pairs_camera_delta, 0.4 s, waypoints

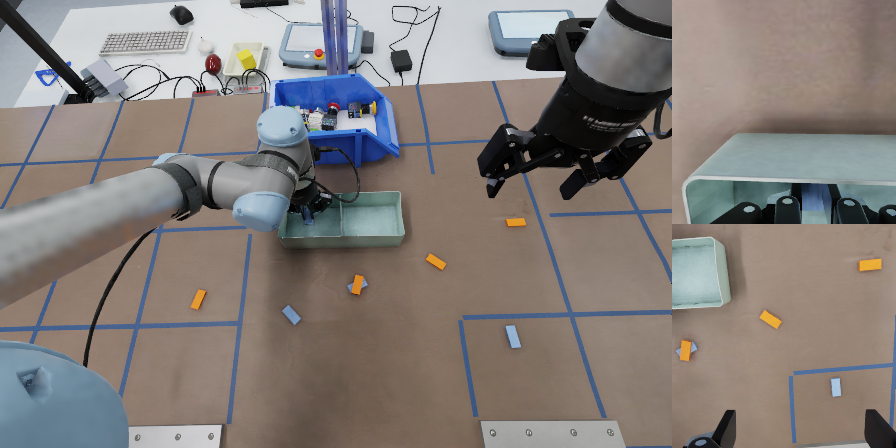R 250 -39 397, 6 52 85, 100 4 -9, 89. L -70 -25 755, 6 42 91, 100 -3 -5, 18. Camera 696, -5 -42 -91

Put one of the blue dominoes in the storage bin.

L: position x=-1 y=-1 z=-1 rotation rx=-0.1 ry=-0.5 rz=+0.2 grip=+10
